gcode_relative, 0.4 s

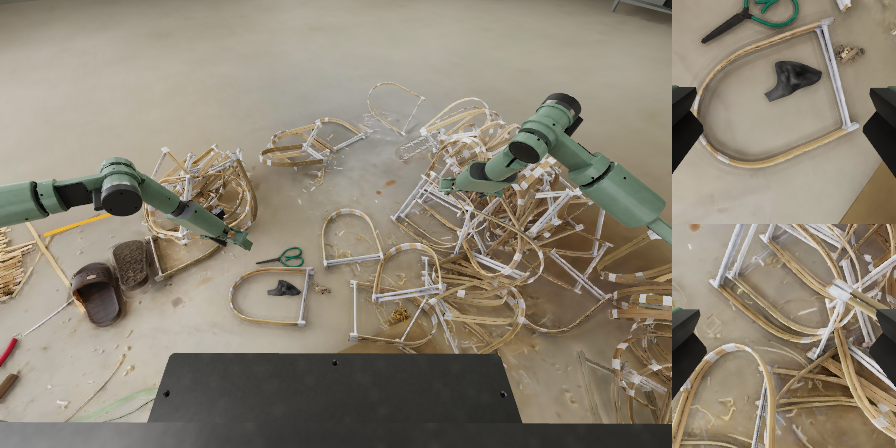R 725 -337 318, 56 -8 -82, -14 -99 0, 75. L 620 258 228, 19 -41 -89, -38 -87 32, 74. Base. Camera 106 -1 899, 66 0 -75, 0 -100 0

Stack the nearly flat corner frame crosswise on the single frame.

T2 G91 G1 X0.0 Y0.0 Z0.0 A0.0 B0.0 C0.0 S74.8
M100 (base) 5.3 7.9 2.3
